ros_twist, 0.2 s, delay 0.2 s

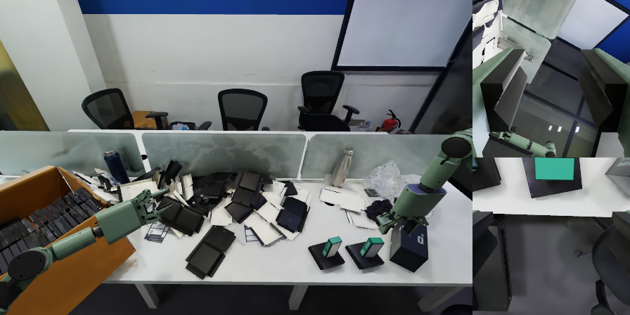R 513 -523 234, 1 0 -100, 3 -100 0, 68. L 584 241 305, 69 -72 -8, 38 27 89, 35. Base. Camera 99 -1 821, 82 0 -58, 1 -100 0

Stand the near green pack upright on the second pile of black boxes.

finished: true
